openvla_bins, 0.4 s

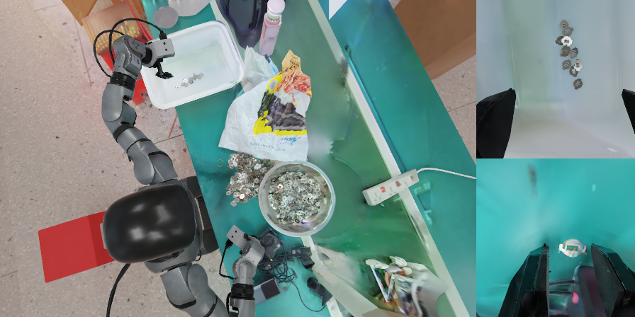R 43 311 820, -1 19 98, 58 -80 16, 32. L -248 -332 776, 36 -13 92, 26 96 4, 79. Camera 875, 0 -18 -98

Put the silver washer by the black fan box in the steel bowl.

128 129 128 130 128 127 0 128 128 128 128 128 128 255
